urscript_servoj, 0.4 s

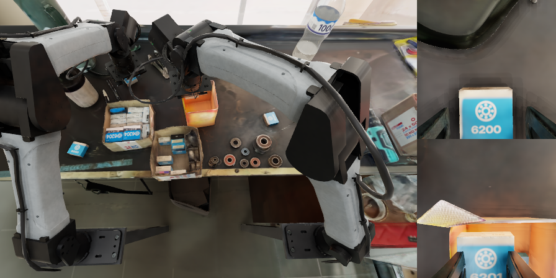R joints 44 134 121 -57 13 31, 414 35 102, 40 7 -91, 18 -98 1, 34. L joints -10 140 114 -46 -18 -43, 541 269 24, 34 25 -91, 58 -81 -1, 63. Camera 52 -2 548, 41 -3 -91, -2 -100 2
servoj([0.7704, 2.3387, 2.1122, -0.9924, 0.2341, 0.5414]) # right
rq_move(166) # right
servoj([-0.1687, 2.4465, 1.9897, -0.8085, -0.3087, -0.7439]) # left
rq_move(91) # left

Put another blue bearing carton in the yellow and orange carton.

servoj([0.7749, 2.3182, 2.1011, -0.9835, 0.2383, 0.5482]) # right
rq_move(175) # right
servoj([-0.1655, 2.4659, 2.0001, -0.7989, -0.3083, -0.7427]) # left
rq_move(93) # left
